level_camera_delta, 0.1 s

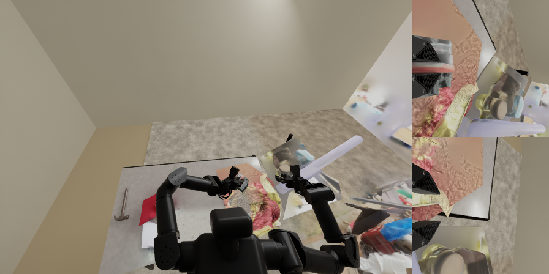R 525 1055 634, -18 67 72, 97 0 24, 39. L 243 1080 623, 58 60 55, 74 -11 -66, 15. Camera 1276, -1 71 71, 100 1 0

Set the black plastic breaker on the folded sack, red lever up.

R500500500500500500501 L503501496500501501485
